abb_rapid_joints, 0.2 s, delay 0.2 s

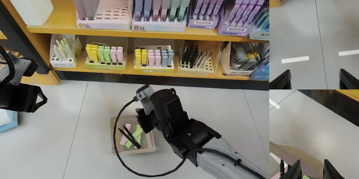R joints 38 80 53 -14 -2 -2, 313 -26 164, 57 49 -66, 65 -76 0, 29. L joints 6 76 90 -81 5 11, 274 289 275, 40 -5 -91, -11 -99 1, 59. Camera 74 -18 678, 53 4 -85, 7 -100 0
T_ROB_R: MoveAbsJ [37.7,79.6,52.8,-14.3,-1.9,-1.8], vmax, fine, tool0;
T_ROB_R: g_MoveTo 28.6;
T_ROB_L: MoveAbsJ [6.3,75.7,90.5,-81.3,5.5,11.3], vmax, fine, tool0;
T_ROB_L: g_MoveTo 59.3;

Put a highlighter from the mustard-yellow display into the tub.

T_ROB_R: MoveAbsJ [32.6,78.8,48.6,1.4,12.1,6.4], vmax, fine, tool0;
T_ROB_R: g_MoveTo 29.9;
T_ROB_L: g_MoveTo 60.0;
